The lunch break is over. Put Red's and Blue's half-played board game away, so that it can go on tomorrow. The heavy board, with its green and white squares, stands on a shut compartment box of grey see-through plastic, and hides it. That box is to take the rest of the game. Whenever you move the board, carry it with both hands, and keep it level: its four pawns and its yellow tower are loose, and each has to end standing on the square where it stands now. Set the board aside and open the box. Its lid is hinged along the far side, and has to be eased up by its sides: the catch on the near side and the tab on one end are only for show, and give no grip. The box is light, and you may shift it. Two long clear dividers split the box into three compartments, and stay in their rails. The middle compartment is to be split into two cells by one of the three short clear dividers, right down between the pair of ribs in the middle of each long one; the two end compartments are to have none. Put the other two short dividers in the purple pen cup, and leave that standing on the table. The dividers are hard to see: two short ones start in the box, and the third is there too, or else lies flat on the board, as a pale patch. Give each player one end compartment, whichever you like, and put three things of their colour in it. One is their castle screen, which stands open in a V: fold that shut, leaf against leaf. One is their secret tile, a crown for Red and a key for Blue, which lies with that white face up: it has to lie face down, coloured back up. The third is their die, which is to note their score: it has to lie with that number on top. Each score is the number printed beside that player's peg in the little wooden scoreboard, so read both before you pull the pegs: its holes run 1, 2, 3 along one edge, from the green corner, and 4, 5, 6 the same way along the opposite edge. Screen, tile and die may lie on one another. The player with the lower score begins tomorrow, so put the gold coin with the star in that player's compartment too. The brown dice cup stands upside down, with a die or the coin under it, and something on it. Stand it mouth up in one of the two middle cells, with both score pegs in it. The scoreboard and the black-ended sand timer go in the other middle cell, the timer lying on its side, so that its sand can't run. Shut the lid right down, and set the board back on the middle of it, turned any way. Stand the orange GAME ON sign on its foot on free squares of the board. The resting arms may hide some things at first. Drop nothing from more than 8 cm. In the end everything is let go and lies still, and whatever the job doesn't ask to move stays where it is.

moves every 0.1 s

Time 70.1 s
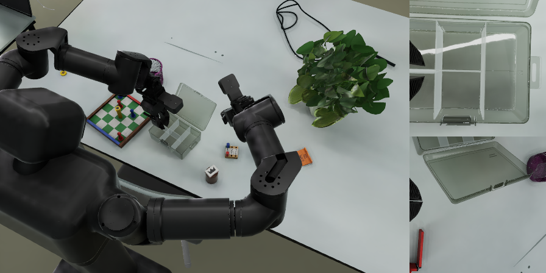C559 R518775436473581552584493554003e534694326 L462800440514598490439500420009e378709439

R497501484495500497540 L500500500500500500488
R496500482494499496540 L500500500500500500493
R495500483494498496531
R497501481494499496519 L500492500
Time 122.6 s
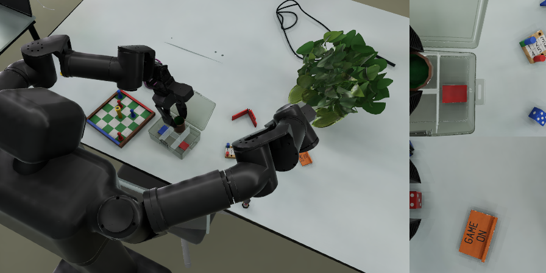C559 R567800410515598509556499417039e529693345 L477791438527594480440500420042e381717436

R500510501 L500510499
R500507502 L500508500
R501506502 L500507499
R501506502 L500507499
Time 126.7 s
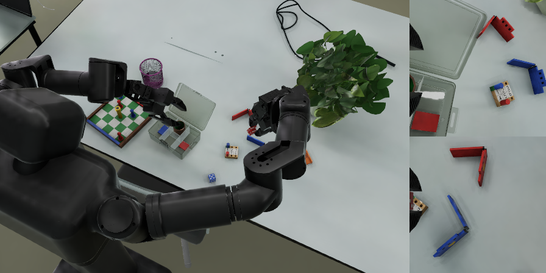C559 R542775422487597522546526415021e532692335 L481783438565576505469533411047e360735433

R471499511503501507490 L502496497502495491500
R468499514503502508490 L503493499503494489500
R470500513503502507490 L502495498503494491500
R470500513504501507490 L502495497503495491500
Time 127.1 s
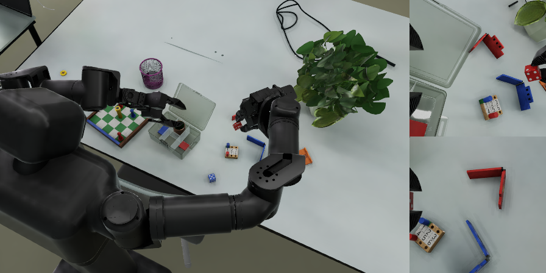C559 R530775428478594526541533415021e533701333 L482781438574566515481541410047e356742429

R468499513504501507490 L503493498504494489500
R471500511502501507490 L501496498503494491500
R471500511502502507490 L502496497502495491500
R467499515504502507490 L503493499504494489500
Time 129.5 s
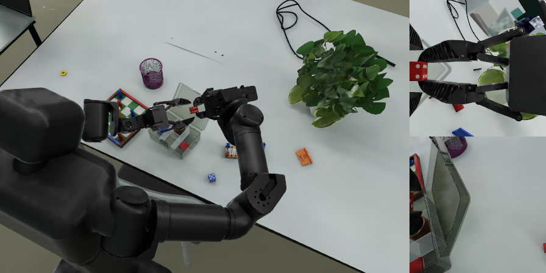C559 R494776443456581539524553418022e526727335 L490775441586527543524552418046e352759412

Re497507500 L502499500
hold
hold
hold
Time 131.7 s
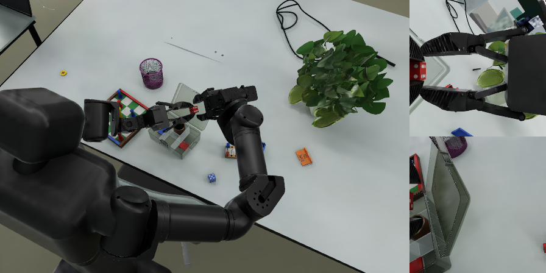C559 R494776443455580539524553419038e526729334 L490775441586527543524553418021e352759413

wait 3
R506490495 L495502500
R511480490 L490504499
R512488483503494495500 L491507497500502506490
R507502478506487490500e503500484 L497506495500504511490
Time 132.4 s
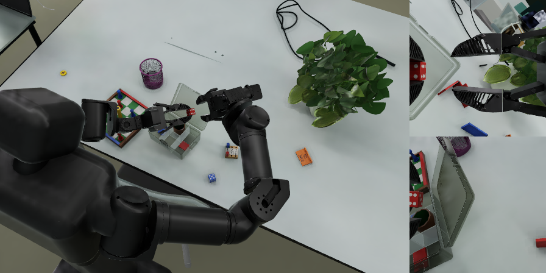C559 R498772437457582539532554422038e528726330 L487778440585533541519554418021e351758414

R505510474506485489500e502502483 L501501495500505511490
R505510474506486490500 L503500495500505511490
R506509474506486489500 L502502495500505512490
R505509474506485489500 L502501495500505511490
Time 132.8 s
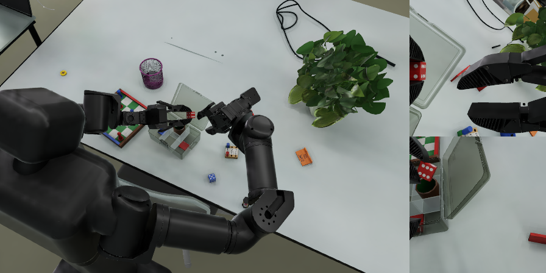C559 R500776427463585537556553436038e529725323 L487780438581547535504555417021e357753420

R504508474506485489500 L502502495499505511490
R506509474506486489500 L502502494499506512490
R505509474506485489500 L502502496500505512490
R505509474506485489500 L501503497501505512490
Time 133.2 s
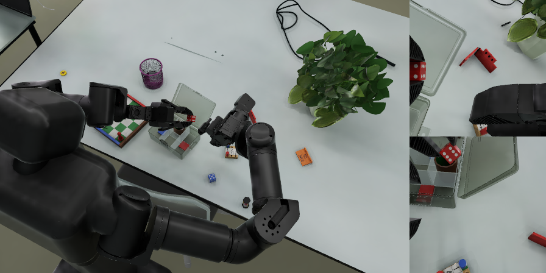C559 R502780416469587538577546456038e531722316 L488782436573562528488553416021e364746425

R504508474506485490500 L501504496500505512490
R504508474506485490500 L501503497500505512490
R504509474506485489500 L502503497500505512490
R503509473506485489500 L501503498500505512490
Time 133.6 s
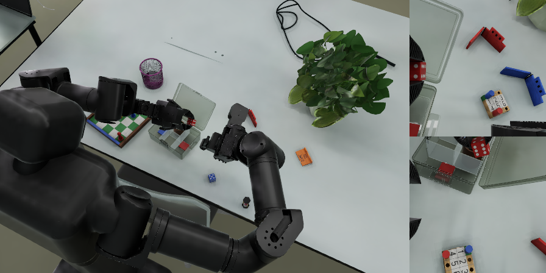C559 R505784406475588540591536478038e531716306 L488784434563574522472549417021e373738430

R503509473506485489500e501474474 L501504498500504512490
R503508473505485489500e500470474 L501504498501504512490
R502509472505485489500 L500504496500505512490
R502510473506485489500 L500504498500505512490
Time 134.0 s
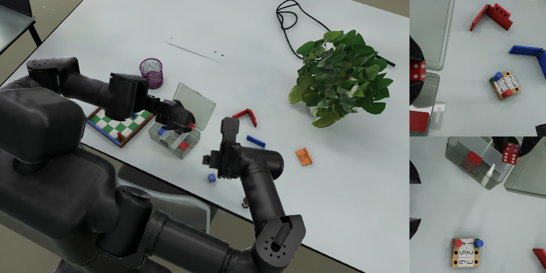C559 R508787396481588544598520501038e531705296 L488786431551584518458542419021e381729432

R500511473505486490500 L500504499501504512490e522470504
R499509476503488492500 L501503499501504510490e519473502
R499507480502491494500 L501501501501503507490
R498505488501495498500 L499501502500501504490
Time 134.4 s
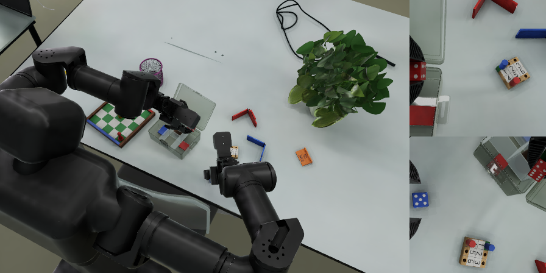C559 R509790388484588546598509517038e529694290 L488787431541590516449537422021e388720432

R498505490501496498500 L499501499500501504490
R500504491502495497500 L500502499500501504490
R499504490501495497500 L500501498500502504490
R499503492501496498500 L499502499500501503490e506488500
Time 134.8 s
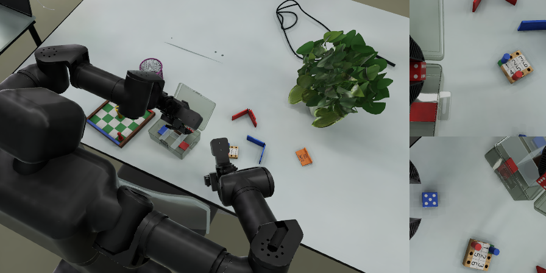C559 R510791385485587547597504524038e528691288 L488788430536592515446533423021e391717432

R499502493501497498500 L500501500500501503490
R500503492501497498500 L500500502
R499503493501497498500 L500500500500501503490
R499503493501497499500 L500502498499501503490
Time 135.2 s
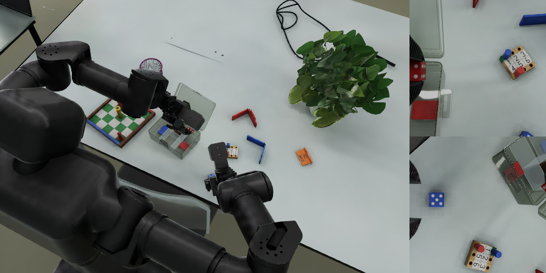C559 R510792382486587548596500528038e528688287 L488788430533593514444531424021e393713432

R498502496
R498502497
R498500499
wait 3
R497509505 L499511500
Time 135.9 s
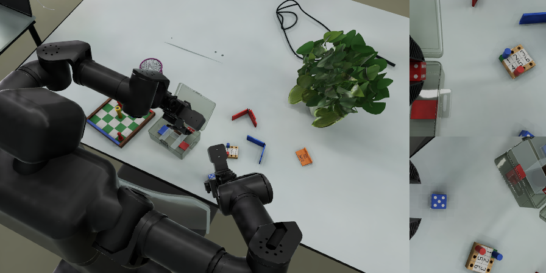C559 R510793382486586548596500529038e528688287 L489789430532594514443531424021e394713431

R496517509 L500521500
R497513507 L499519500
R499511506 L499516499
R500513507 L500515500
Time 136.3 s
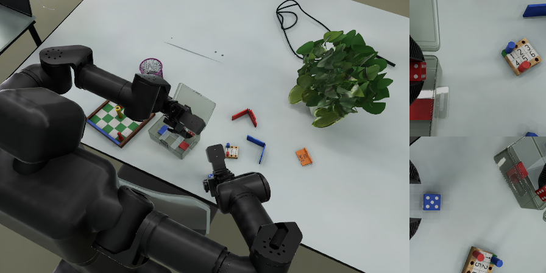C559 R508798385485586548596500529038e529695289 L488796430532594514443531424021e394716430

R498514506 L499517499
R500509503 L500510500
R500508502 L500509500
R500508502 L500509500
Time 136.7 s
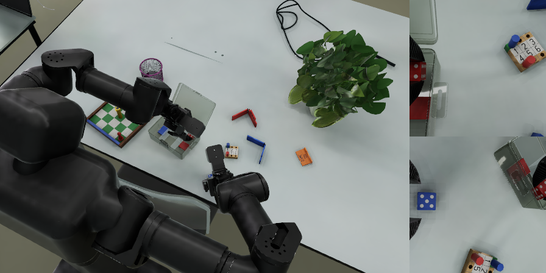C559 R508802387485586548596500529038e530699290 L488800430532594514443530423021e394719430

R499508501 L499509500
R500508501 L500507500
R500508500 L501507500
R500507500 L500508499
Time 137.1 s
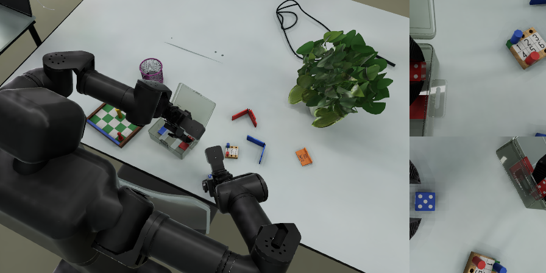C559 R508805387485586548596500529038e530702291 L488802430532594514443530423021e394720429

R500507501 L500508500
R499505501 L500505500
R500503500 L500503500
hold
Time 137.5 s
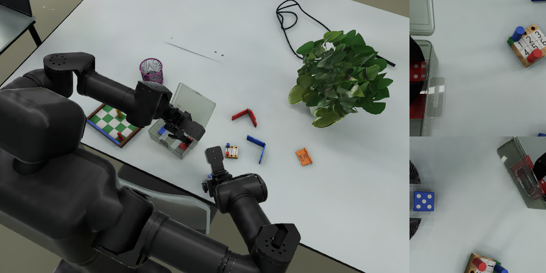C559 R508806388485586548596500529038e530703292 L488804430532594514443530423021e394721429

hold
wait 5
R499500499500501500476 L500500500500500500514
R499500499500501500476
R499500500500500500481
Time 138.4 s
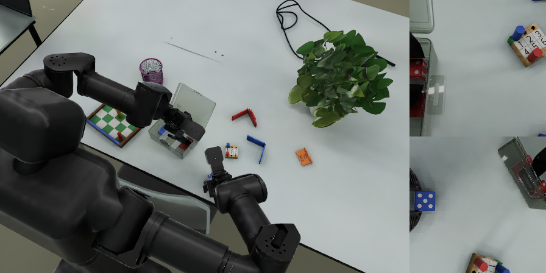C559 R508806388486586548596500528021e530703292 L488804430532594514443531423031e394721429

R500500500500500500492 L500500500500500500495
R500500500500500500493 L500500500500500500492
R500499500500500500493 L500500500500500500493
hold
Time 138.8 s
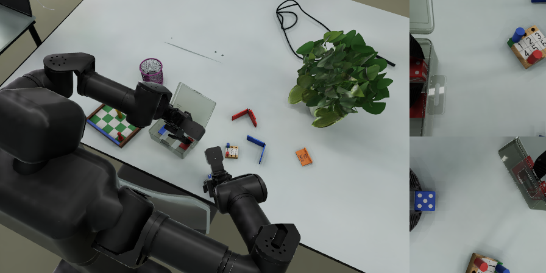C559 R508806388486586548596500528021e530703292 L489804430532594514443531424026e394721429

hold
hold
hold
L499485499
L499471499
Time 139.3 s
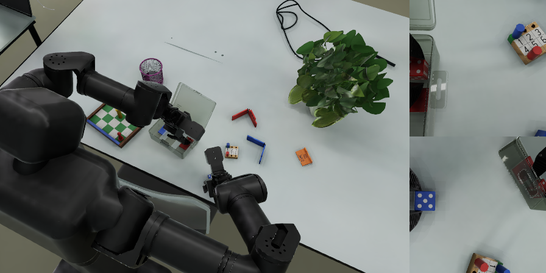C559 R508806387486587548596500528021e530703291 L488802429531594513443529423026e394720429

R497487503501499501490 L503459503
R494474505503498501490 L503459504
R489472512507497503490 L499468500495504496500
R481478516510495505490 L493476496488507494500
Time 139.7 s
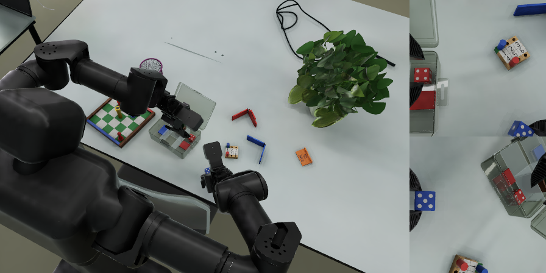C559 R504797391481582553595501532021e530699290 L487789427534594505440526424025e390713433

R479482515510495505490 L488481498486507494500
R479484512509495506490 L490480496486507493500
R479483513510494506490 L490481495486507493500
R479483514510495506490 L490482495486507493500
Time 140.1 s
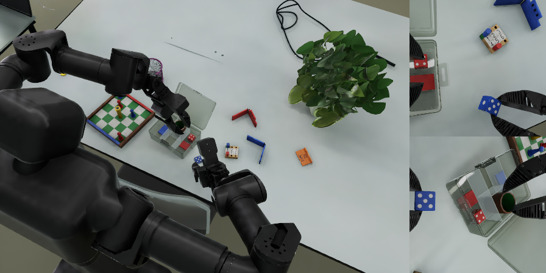C559 R495789397470572563592504540021e529698289 L482782424541589481434515426025e376712439

R479483513509495506490 L489483494485507494500
R478483514510494506490 L489483494485507494500
R478483514510495506490 L489483497485507494500
R479484513509495506490 L489484496485507494500
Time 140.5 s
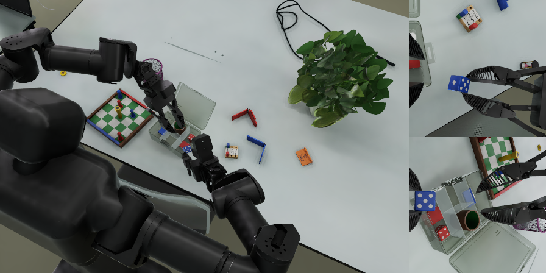C559 R486782403459559569588505548021e530700290 L477775420544578456426504433025e366715440

R481484513509495505490 L490486498487506494500
R485487511508496504490 L491488498489504495500
R487490508506497504490 L493491499491503496500
R493495505503499502490 L497495501495502498500
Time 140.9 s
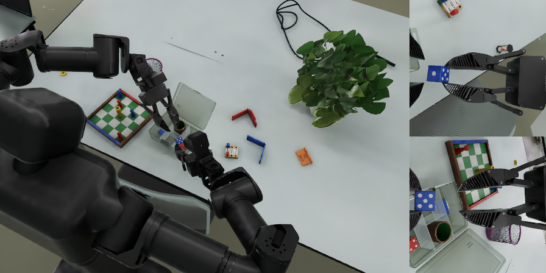C559 R481776407452550573585505553021e530703291 L474770418545568442421499438025e362718440

R494496504502499502490 L498496502496501498500
R493495505503498502490 L498493500496502497500
R493494505504498502490 L497495500496502498500
R496495504503499501490 L497496501497501499500
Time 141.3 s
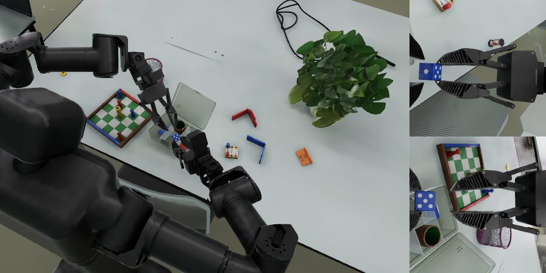C559 R478774409450545573584504555021e530705292 L472769417544563436419497441025e361719440

R496497503502499501490 L498496502497501499500
R495497503502499502490 L498496502497501498500
R495496503502499502490 L499497501498500498500
R496497503502499501490 L498497500498501499500
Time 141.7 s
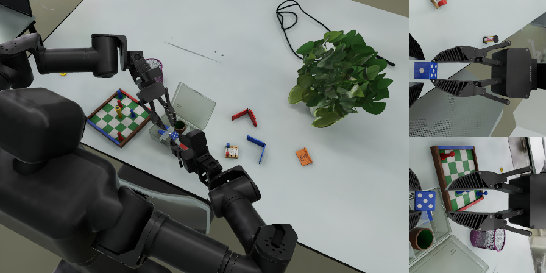C559 R476772410448543574583504556021e530706292 L471767416544559432418496443025e361720439

R497498502 L498497501
L500498503
L501498502e499505499
L501499502e499505499
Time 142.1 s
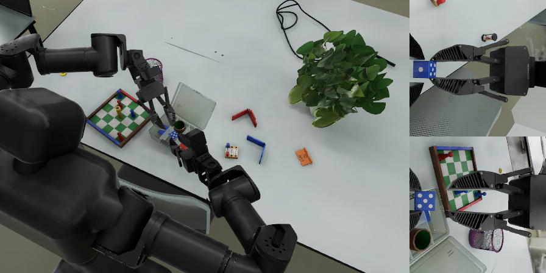C559 R476772410447542574583504556021e530707292 L471767417543559432418495444025e361721439

hold
hold
hold
hold
hold
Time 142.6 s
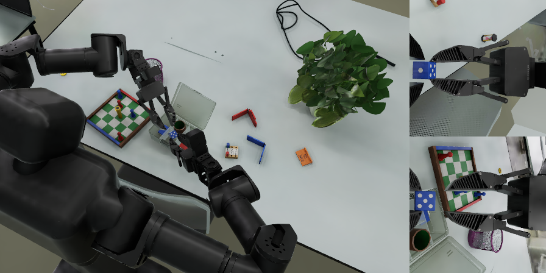C559 R476772410447542574582504556021e530707292 L471767417544559432418495443025e361722439

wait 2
L503502497500500499509
L504505494499500499508
L504506493499500500507
L503505495
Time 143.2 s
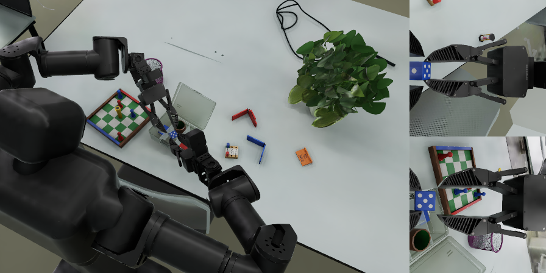C559 R476772410447542574582504556021e530707292 L473768415544558431418496443033e362723438

L502505497
L502505496
L502505496
L502505496
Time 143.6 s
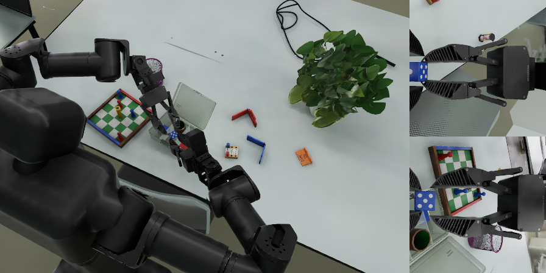C559 R476772410447542574582504556021e530707292 L474769413544558432418496443033e362724438

L501504497
L500502499
hold
hold
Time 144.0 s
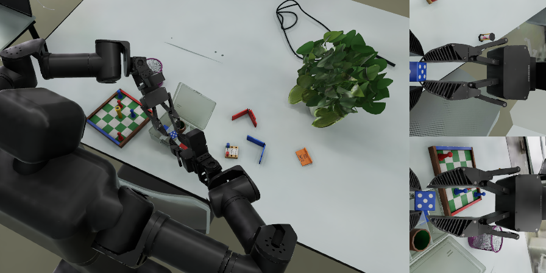C559 R476772410447542574582504556021e530707292 L474770413544558431418496443033e363724438

L499501500500500500479
L499501500500500500479
L500501500500500501484
L500501501500500501492
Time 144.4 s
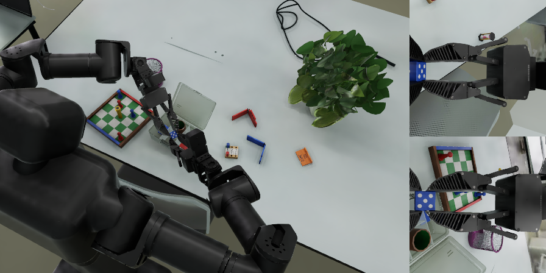C559 R476772410447542574583504556021e530707292 L474770412544558431418496443022e363724438

L500501501500500500492
L499501501500500500492
hold
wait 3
R500500500500500500514
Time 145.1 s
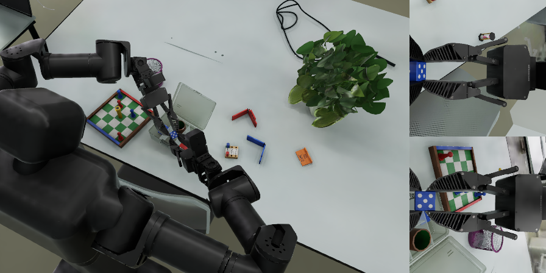C559 R476772410447542574583504556022e530707292 L474770412544558431418496444022e363724438

R500500500500500500512
R500500500500500500510
hold
hold
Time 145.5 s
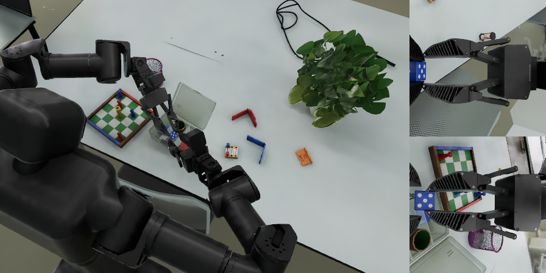C559 R476772410447542574583504556032e530706292 L474770413544558431418495444022e363724438

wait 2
R507495491 L497499506
R513489482 L493498511
R522500486497501498500 L494503517507496503490
R525510495494502496500 L497508519514493505490
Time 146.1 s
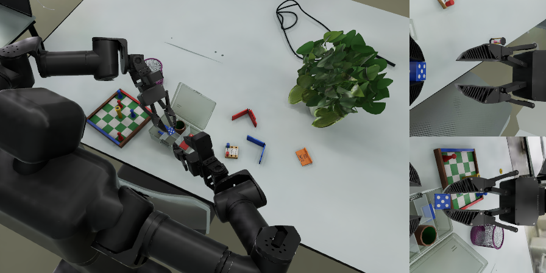C559 R482771406448544573583504556032e530700290 L472772418545564437420496440022e361722439

R529513500493503495500 L498508516516494506490
R530510502494503495500 L497509515516494507490
R530511501494503495500 L498508516516494507490
R530511501494503495500 L498508516516494507490
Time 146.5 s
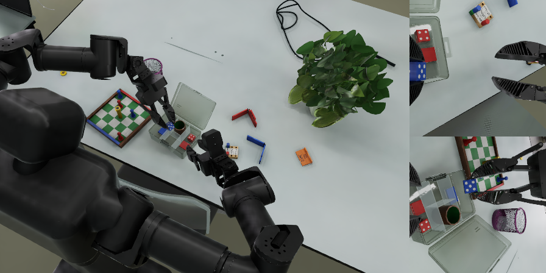C559 R493776406454554570585504552032e530698290 L470777426542580458427503431022e361716441

R530511501494503495500 L498509515516494507490
R529510502494503495500 L498509514516495507490
R529510502494503495500 L499509514516494506490
R529510502494503495500 L499509515516494506490
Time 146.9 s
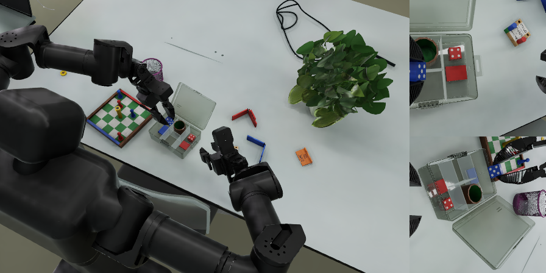C559 R504781406461563567587503549032e530699291 L469782434536591482434512426022e365711441

R529510502494503495500 L498509514516495507490
R529510502494503496500 L498509515516494507490
R518505502497502497500 L500504507509497504490
R516504501498502497500 L500504506508498504490
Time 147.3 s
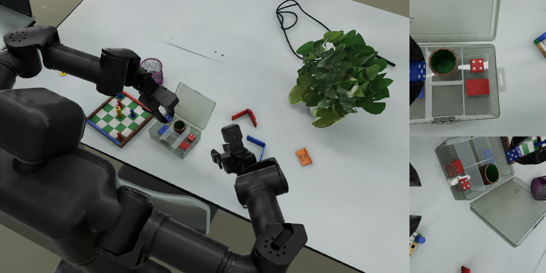C559 R513784407466570563589502546032e530701292 L468785439529596502439520424022e372709440

R518506500496502497500 L500505511510496504490
R519507501496502497500 L500505509510496504490e516503496
R511502502 L500503506506498502490
R509502501498501499500 L500504501504499502490
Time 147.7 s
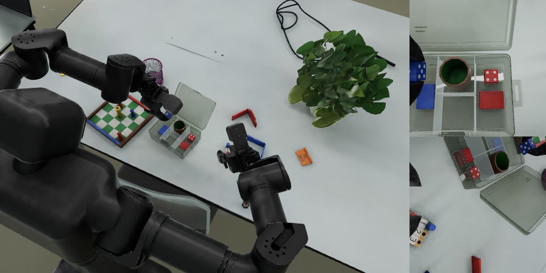C559 R518786407469573561590501544032e531703293 L467787443524596514441526423022e377710439

R510503500 L500504504505498502490
R511503501499501498500 L501503504505499502490
R509503500498501498500 L500503504504499502490
R507502500 L501502503504499502490
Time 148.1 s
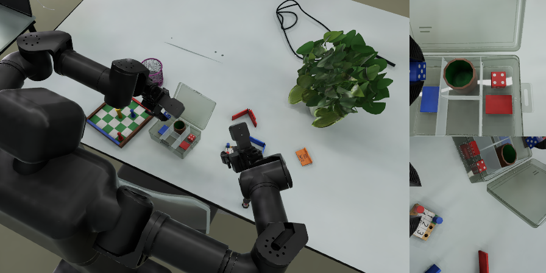C559 R521788407471575559590501543032e531704294 L467788444520596520442528423022e380710438

R508501501499501499500 L501501504504499501490
R508502501 L501501504504499501490
R507502501499501499500 L501501504503498501490
R505501500 L502500501
